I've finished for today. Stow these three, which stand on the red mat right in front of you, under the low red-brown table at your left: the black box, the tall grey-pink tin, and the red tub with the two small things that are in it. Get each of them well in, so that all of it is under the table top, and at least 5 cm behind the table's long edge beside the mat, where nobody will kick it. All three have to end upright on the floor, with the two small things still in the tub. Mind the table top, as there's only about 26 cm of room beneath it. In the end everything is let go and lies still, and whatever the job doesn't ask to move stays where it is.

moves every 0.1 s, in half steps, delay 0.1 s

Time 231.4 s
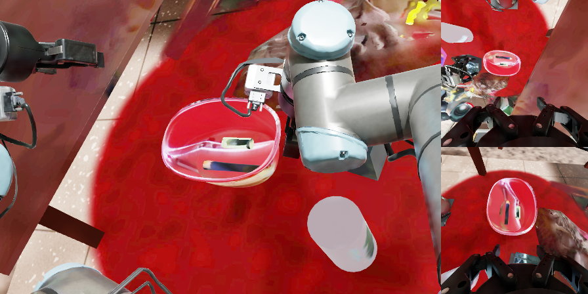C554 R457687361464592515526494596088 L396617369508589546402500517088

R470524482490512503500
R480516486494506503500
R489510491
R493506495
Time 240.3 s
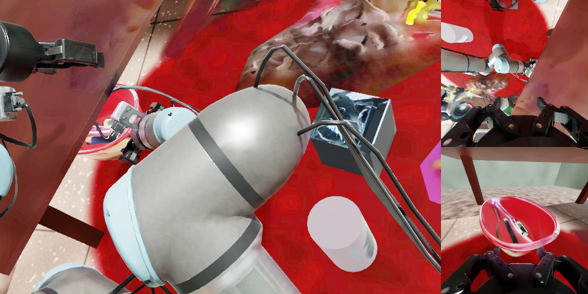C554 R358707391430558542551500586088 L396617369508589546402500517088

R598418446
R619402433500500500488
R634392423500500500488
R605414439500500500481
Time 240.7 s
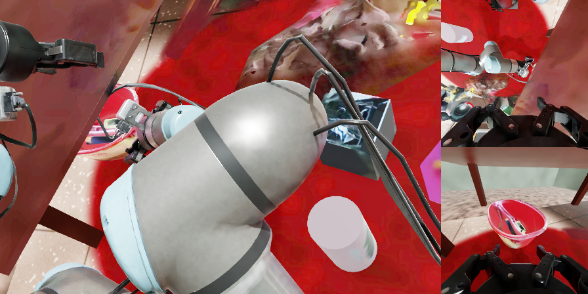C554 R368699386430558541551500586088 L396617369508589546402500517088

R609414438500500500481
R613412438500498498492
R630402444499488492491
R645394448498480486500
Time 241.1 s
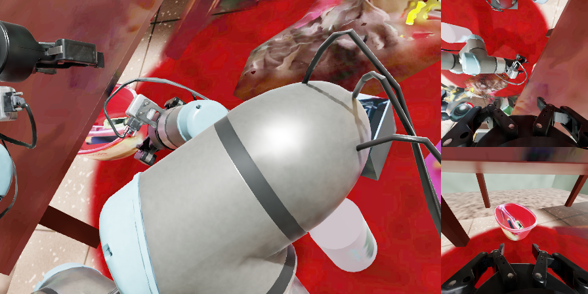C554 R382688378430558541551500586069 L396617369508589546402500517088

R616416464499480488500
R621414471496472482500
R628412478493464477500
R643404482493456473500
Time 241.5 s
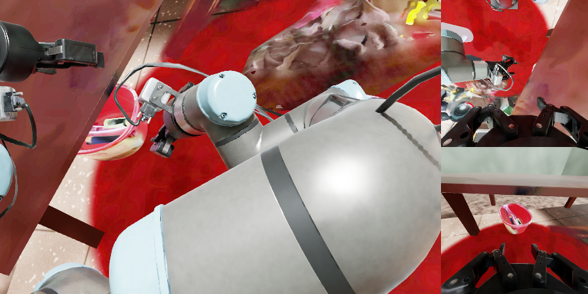C554 R397677373430563534543498590067 L396617369508589546402500517088

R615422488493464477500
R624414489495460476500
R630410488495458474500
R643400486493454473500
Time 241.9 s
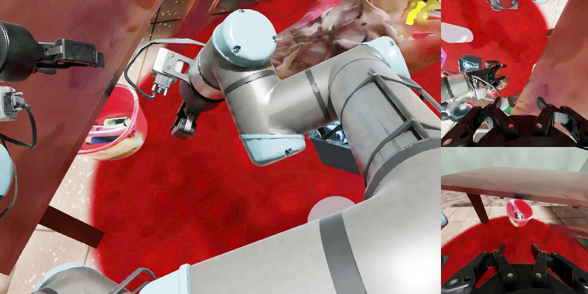C554 R412667372433572521527498596067 L396617369508589546402500517088

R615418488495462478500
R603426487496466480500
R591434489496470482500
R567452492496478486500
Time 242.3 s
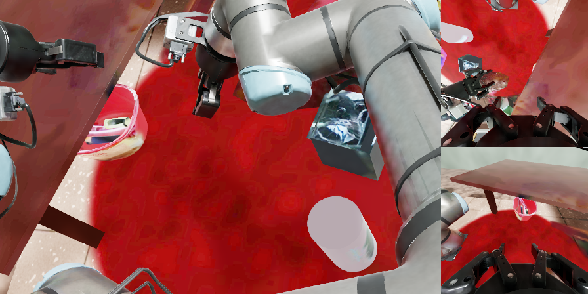C554 R426658370438578508511498599067 L396617369508589546402500517088

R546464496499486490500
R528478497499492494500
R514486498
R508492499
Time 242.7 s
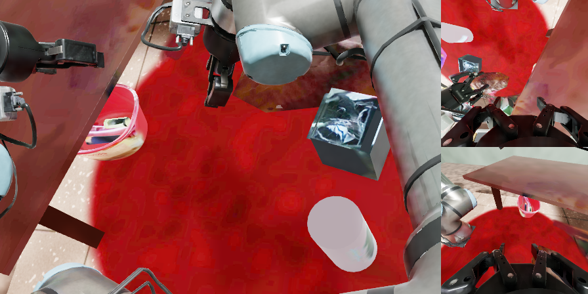C554 R433653370442581503503499600067 L396617369508589546402500517088

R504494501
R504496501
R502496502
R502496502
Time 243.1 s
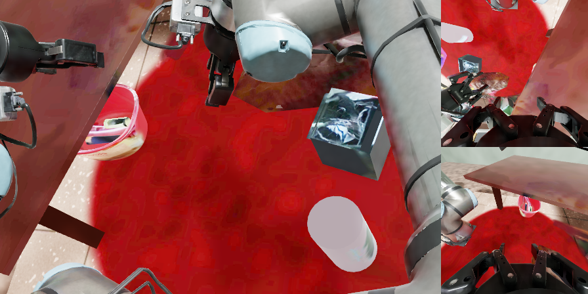C554 R433653370442581502503499600067 L396617369508589546402500517088

R502496502
R502496502
R502496500
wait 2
R519508506
R562534516502500498500
R626572527501498494500
R697612528501496490500
R672600521499498492500
R713622508497496492500
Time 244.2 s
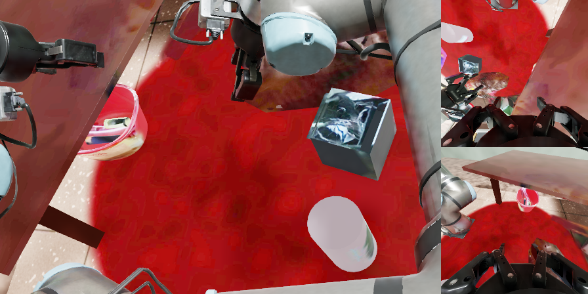C554 R446659373444583503502498600067 L396617369508589546402500517088

R736636489497494494500
R694612484498494496500
R709620466496494499500
R701614449496494500500
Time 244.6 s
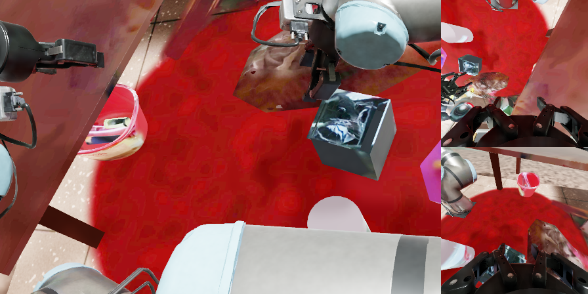C554 R471673373446584501500498600067 L396617369508589546402500517088

R688608439496494502500
R652588441496494502500
R603562455
R561538470
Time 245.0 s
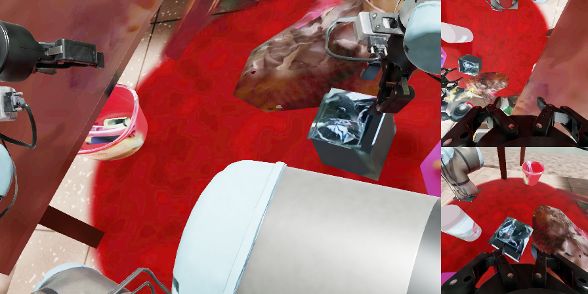C554 R494686368446584499498500600067 L396617369508589546402500517088

R530522482
R513512490
R505508493
R501506496
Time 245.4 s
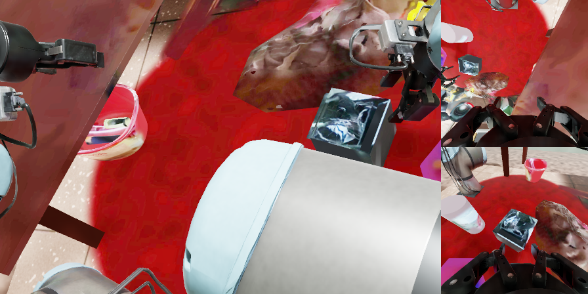C554 R499689365446584498497500600067 L396617369508589546402500517088

R500504498
R500504498
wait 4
R498514498
R498526498
R496536499500502500500
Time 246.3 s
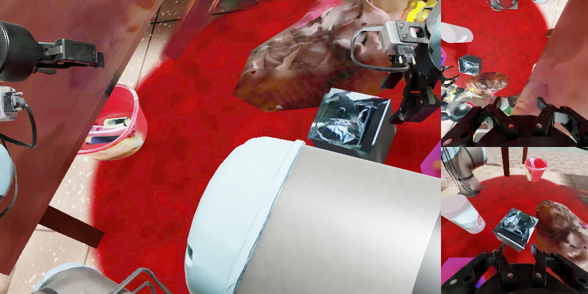C554 R499690365446584498497500600067 L396617369508589546402500517088

R496542499
R496546499
R494546499502504500500
R492546499
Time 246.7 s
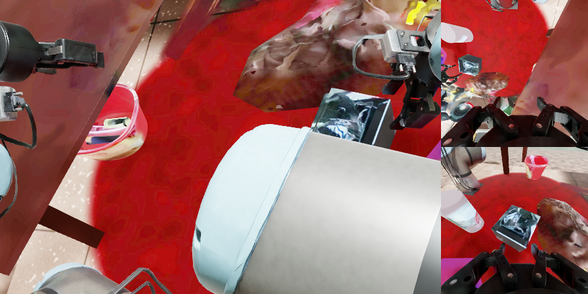C554 R499694364446584498497500600067 L396617369508589546402500517088

R490546499
R488546499
R480540500500504500500
R472534499
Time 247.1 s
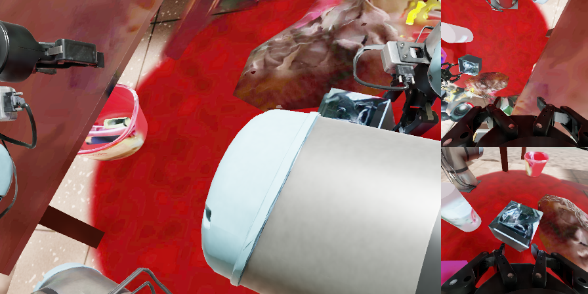C554 R498700364446584499498500600067 L396617369508589546402500517088

R468528500
R460520499500506502500
R456512499500508502500
R451506498500510502500
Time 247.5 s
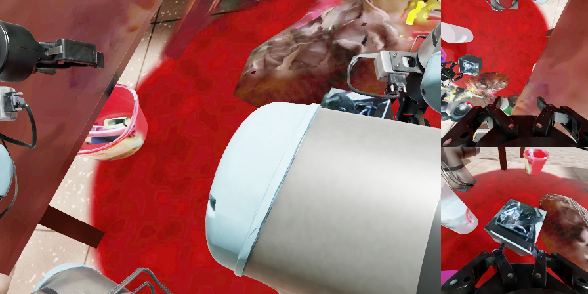C554 R495704364446584500500500600067 L396617369508589546402500517088

R449502498500510502500
R453500498500510502500
R454498500500510502500
R452498500500510502500
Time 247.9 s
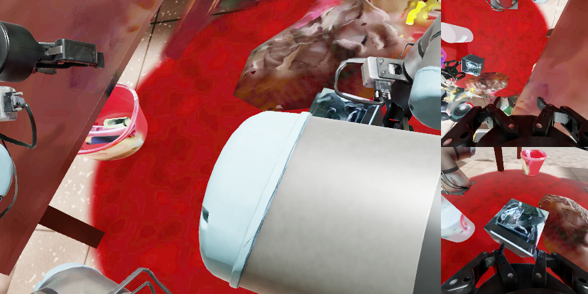C554 R489705364445583502504500600067 L396617369508589546402500517088

R452496502502512502500
R450496502502512502500
R450496502502512500500
R450496502502512502500
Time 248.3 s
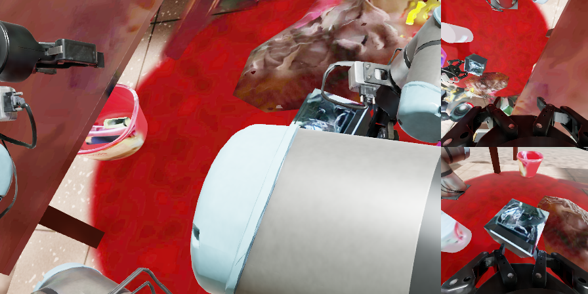C554 R484705364444583505509500600067 L396617369508589546402500517088

R448496502500512502500
R448496504500512502500
R448496504500512502500
R448498506500512502500
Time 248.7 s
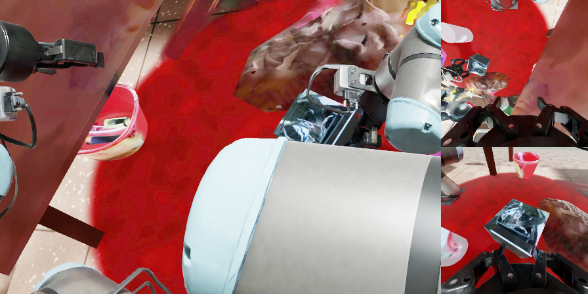C554 R478705364444583508514500599067 L396617369508589546402500517088

R448498506500512502500
R448498506502512502500
R449498508500512502500
R449498508502512502500
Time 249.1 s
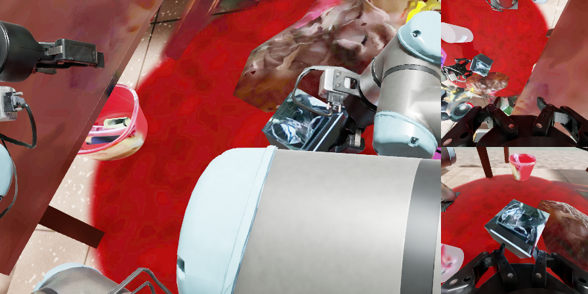C554 R472704365444582511519500598067 L396617369508589546402500517088

R449498508500512502500
R449498510500512502500
R449500510500512502500
R449500512500510504500
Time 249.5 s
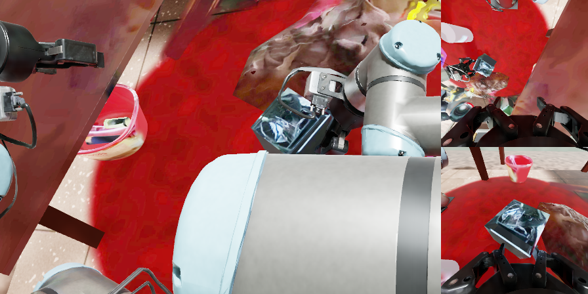C554 R466704366444582514524500597067 L396617369508589546402500517088

R449500512502510504500
R451498512502510504500
R451498512502512504500
R451498514500512502500
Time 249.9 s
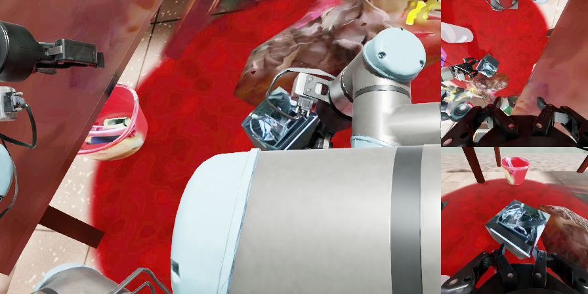C554 R460705367444581517528500596067 L396617369508589546402500517088

R449498514500512502500
R450498516500510502500
R452498518502510502500
R452498520502510504500
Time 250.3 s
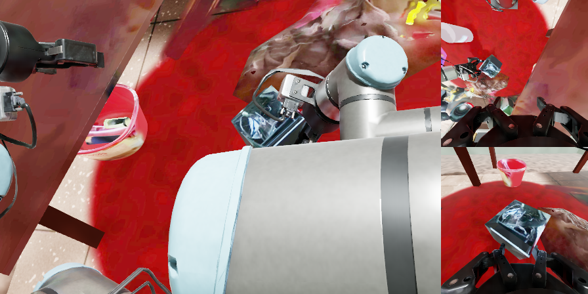C554 R455705368444581519533500594067 L396617369508589546402500517088

R452498520502510504500
R452498522502510504500
R452496522502510504500
R452496522502510504500
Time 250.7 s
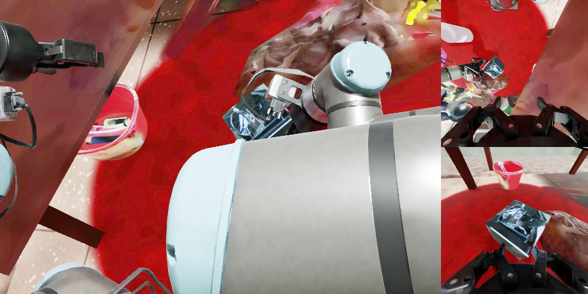C554 R449705371444580522537500593067 L396617369508589546402500517088

R452496522502510504500
R453498524502510504500
R453498524502510504500
R455498526502508504500
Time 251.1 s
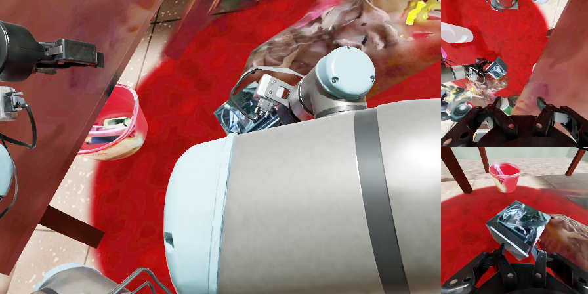C554 R444705373444579525541500591067 L396617369508589546402500517088

R455498526502508504500
R455496526502508504500
R455496528502508504500
R455496528502508504500
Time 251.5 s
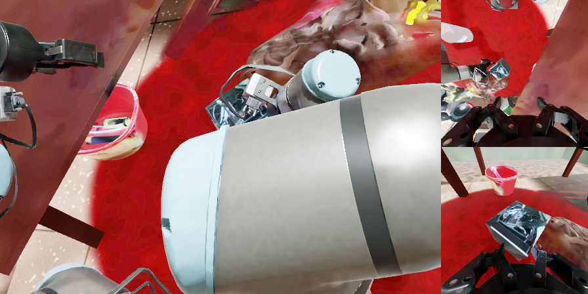C554 R438705376444578528544500590067 L396617369508589546402500517088

R455498528502508504500
R455498528502508504500
R455498528502508504500
R457498529502506504500
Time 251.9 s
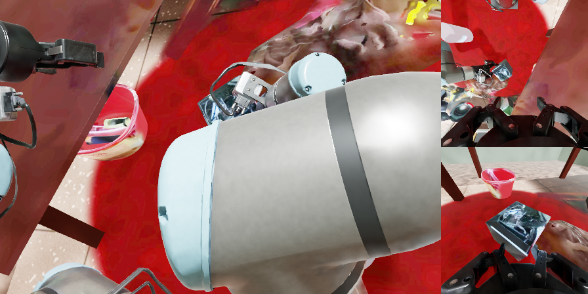C554 R433705379443577530547500588067 L396617369508589546402500517088

R457496529502506504500
R458496531502506504500
R458496531502506504500
R458496531502506504500
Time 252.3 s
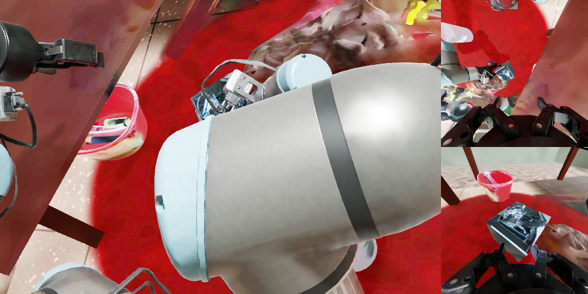C554 R429705382443576532550500587067 L396617369508589546402500517088

R458498531502506504500
R458498531502506504500
R458498533502506504500
R458498533504506503500
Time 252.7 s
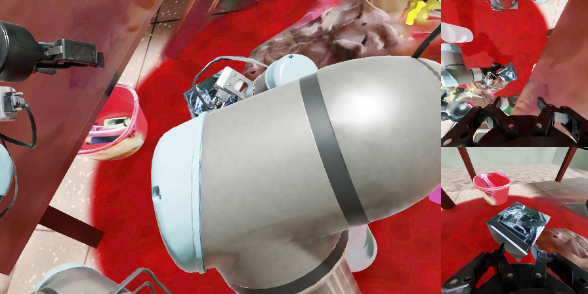C554 R424705386443575534552500586067 L396617369508589546402500517088

R460496533504504503500
R460496533504504503500
R460496535505504505500
R460496535503504506500
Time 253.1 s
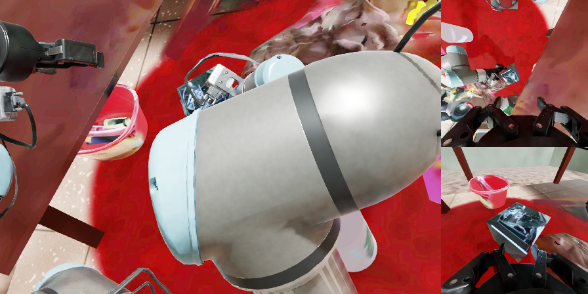C554 R419705390443574536554500584067 L396617369508589546402500517088

R460498535503504506500
R460498535503504506500
R460498535502504504500
R460496535504504503500
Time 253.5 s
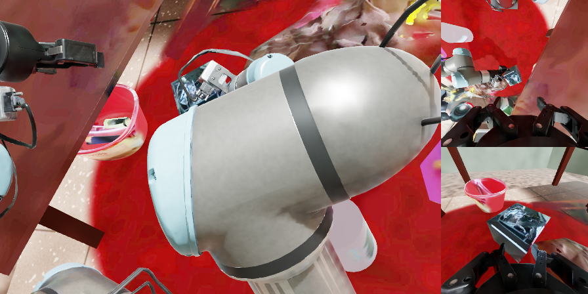C554 R415705394442572538555500583067 L396617369508589546402500517088

R462496535504504503500
R462496535504504503500
R462496537505502505500
R462498537503502506500
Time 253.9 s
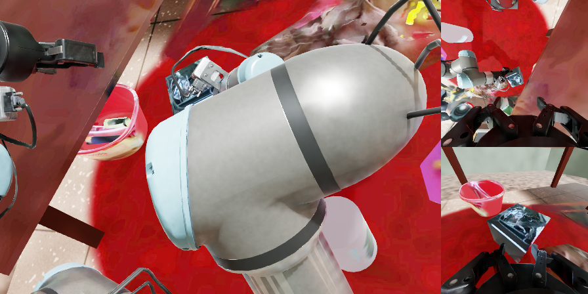C554 R411705398442571540556500583067 L396617369508589546402500517088

R462498537503502506500
R462498537503502506500
R462496537505502505500
R462496537505502505500
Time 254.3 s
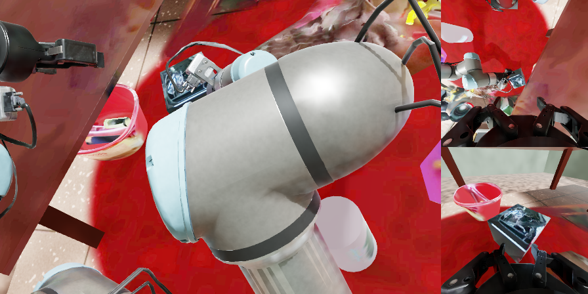C554 R406705402440569541557500582067 L396617369508589546402500517088

R464496539505502505500
R464496539505500505500
R464496539505500505500
R464498539505500505500
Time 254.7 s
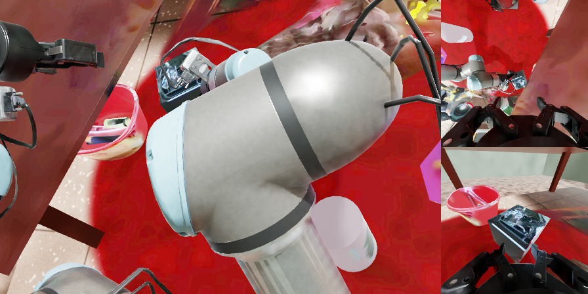C554 R402705407439567543558500582067 L396617369508589546402500517088

R464498537503500506500
R464498537503500506500
R464496539503500506500
R464496539505500505500
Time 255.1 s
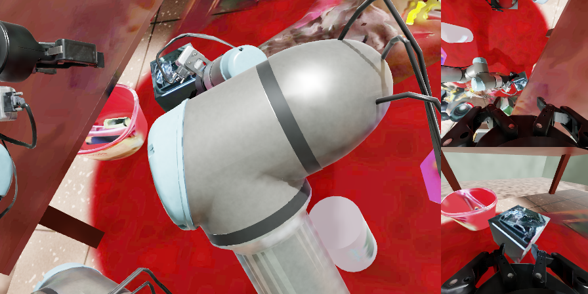C554 R399705411438565544558500581067 L396617369508589546402500517088

R464496539505500505500
R464496539505500505500
R464496539505500505500
R464496539505500505500
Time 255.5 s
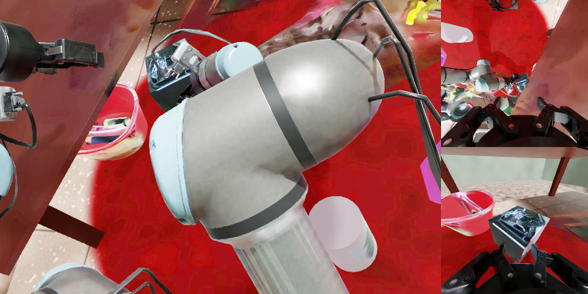C554 R395705416437563545558500581067 L396617369508589546402500517088

R464496539505498505500
R464496539505498505500
R464498539505498505500
R466498538505498505500
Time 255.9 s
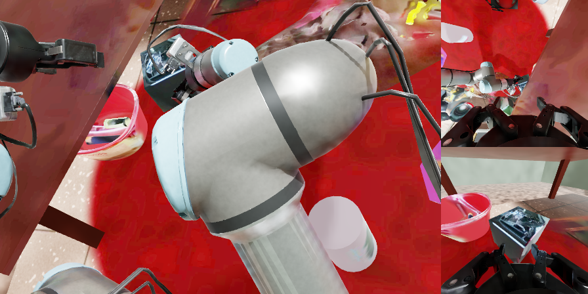C554 R391705421436561546558500582067 L396617369508589546402500517088

R467498540503498506500
R467498540503498506500
R467496540503498506500
R466498538505498505500
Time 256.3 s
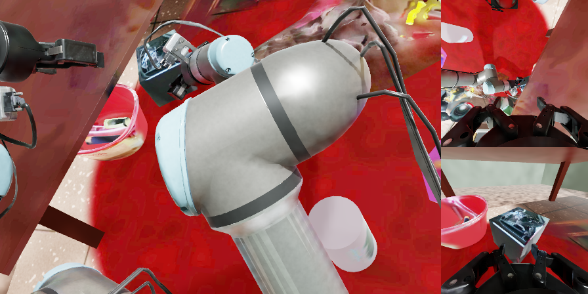C554 R387705425434559546557500582067 L396617369508589546402500517088

R466498538505496505500
R466498538505496507500
R466496538505496507500
R470496534503496506500
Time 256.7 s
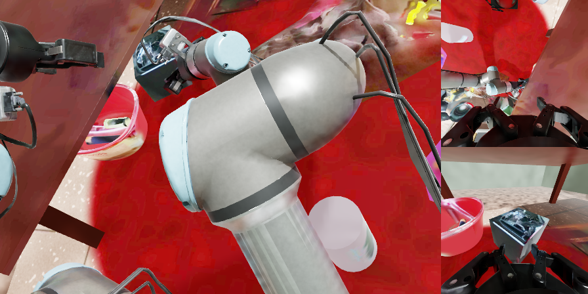C554 R384705430432557547556500583067 L396617369508589546402500517088

R488496516
R504496500
R518496486
R528496478
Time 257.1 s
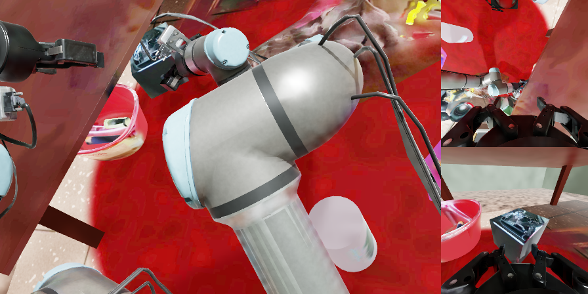C554 R382706433431555546555500583067 L396617369508589546402500517088

R533490474
R533488470
R534488468
R532490466
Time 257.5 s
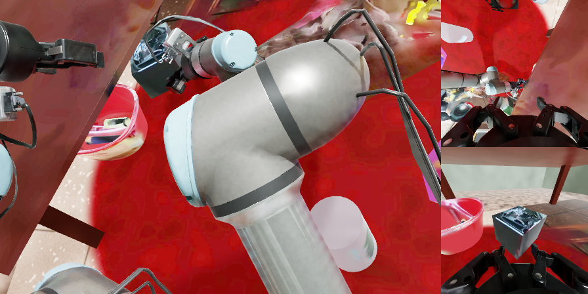C554 R386706430430555546555500583067 L396617369508589546402500517088

R528490462
R521490459
R517490456
R515490456
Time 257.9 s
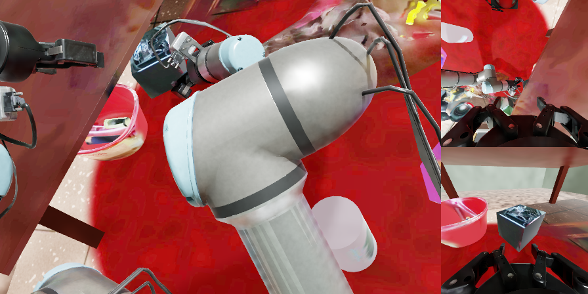C554 R389705425430555546555500583067 L396617369508589546402500517088

R507492455
R500492454
R494492452
R490492453500498500500
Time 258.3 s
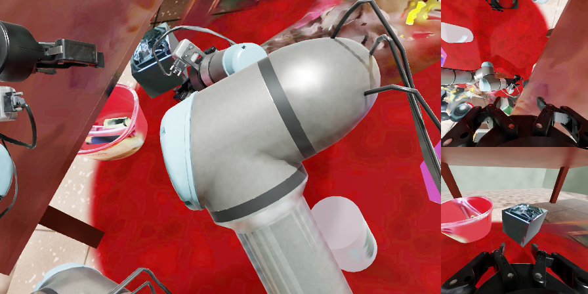C554 R391705420430555546555500583067 L396617369508589546402500517088

R484494454500498500507
R480494454500498500507
R478494454500498500507
R477494457502498500507
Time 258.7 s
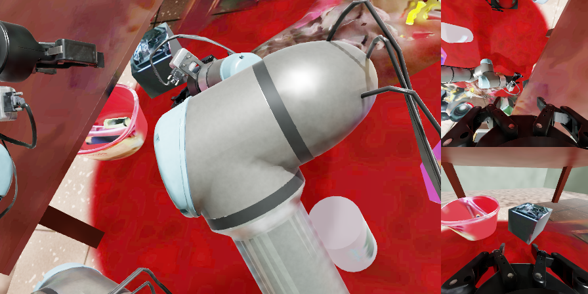C554 R389705414430556545555501584070 L396617369508589546402500517088

R475494457
R473494457502498500500
R473494457
R471494457500498498500
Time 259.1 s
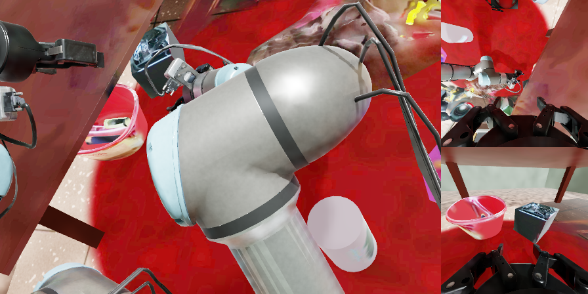C554 R387705409430556545554500584074 L396617369508589546402500517088

R471494457500498498506
R471494457500498498506
R471494457500498500506
R473494457500498500506
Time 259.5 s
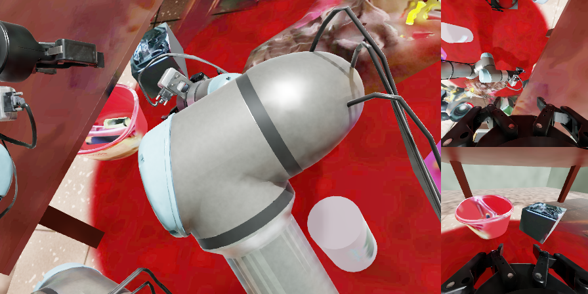C554 R384706404430556544554500584076 L396617369508589546402500517088

R473494457
R471494457
R471494457
R471494457500498500500
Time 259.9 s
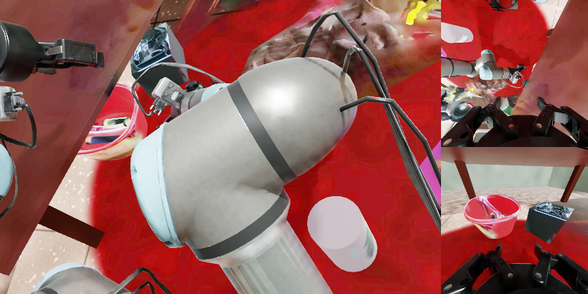C554 R381706399430557544553500585080 L396617369508589546402500517088

R471496459500498500506
R471496461500498500506
R471496463500498500506
R474494465500498500505
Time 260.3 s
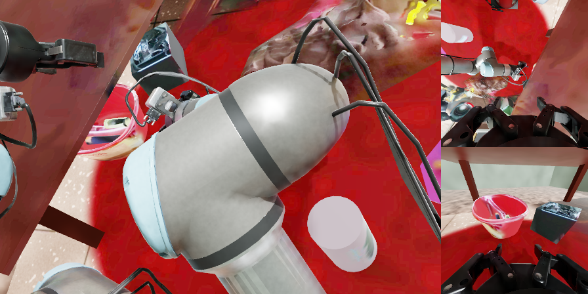C554 R377706394430557543553500585082 L396617369508589546402500517088

R476494469
R481494476
R479494480
R480494484
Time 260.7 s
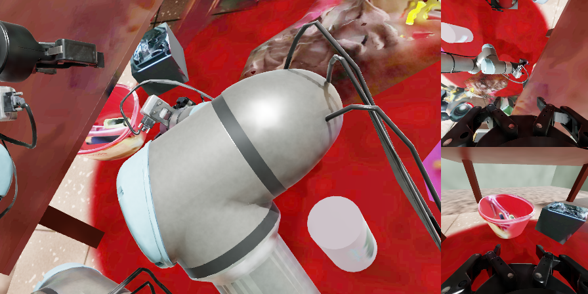C554 R375706391430557542552500585085 L396617369508589546402500517088

R478494487
R478494487
R480494488
R481496490
